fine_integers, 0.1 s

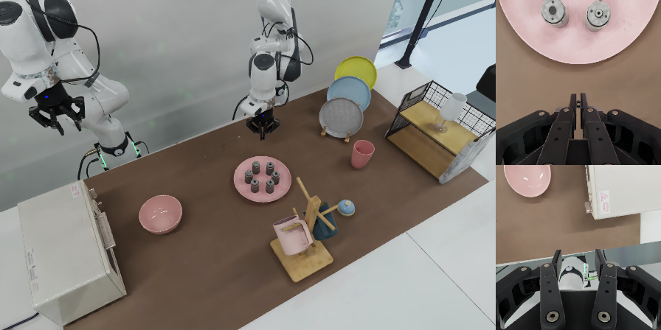R 318 -501 410, 0 0 -100, -16 -99 0, 44. L 372 117 112, 2 0 -100, -50 -86 -1, 7. Camera 1169 -395 1100, -55 31 -78, 49 87 0
31767,-50061,41044,-31299,2549,8,4432,37206,11663,11152,-30244,8150,-364,674

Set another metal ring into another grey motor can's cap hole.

31771,-50055,41053,-31292,2559,3,4403,42516,10171,10560,-30251,8550,32,8
